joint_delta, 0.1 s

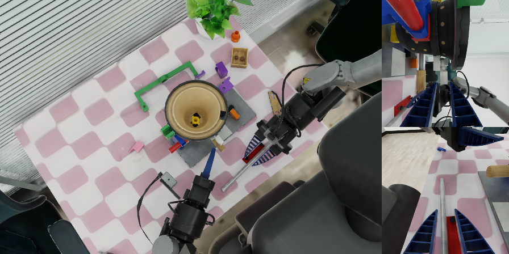R joints -40 -58 88 -90 18 -32 -44, 189 -46 37, -11 87 -47, 99 10 -4, 29. L joints 20 24 -15 -95 130 52 128, 258 53 134, 54 -84 0, -1 0 100, 23. Camera 153 208 1120, 20 -15 -97, -59 -81 0

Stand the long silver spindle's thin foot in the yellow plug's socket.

R503497505479517526482501 L500500500500500500500499
